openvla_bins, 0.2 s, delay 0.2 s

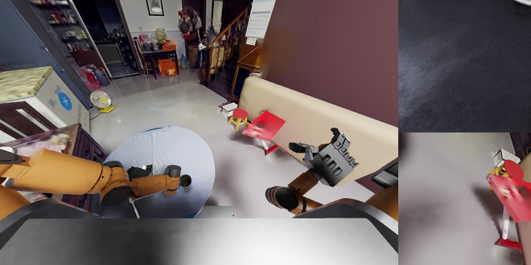R 541 70 573, -1 -12 99, -100 -1 -2, 150, tips -94 -46 167, -184 -207 115, -160 -231 111, -37 -90 43, -19 -109 35. L -428 341 783, -13 71 70, -94 14 -31, 42, tips -96 76 148, -98 118 151, -74 136 149, -37 91 43, -18 109 35. Base. Camera 815, 0 -71 -71

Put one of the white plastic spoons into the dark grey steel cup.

128 127 127 128 128 128 255 128 128 128 128 128 128 128 128 128 128 128 128 128 128 128 128 129 128 128 127 128 70 128 128 128 128 128 128 128 128 128 128 128 128 128 128 128 128 128 128
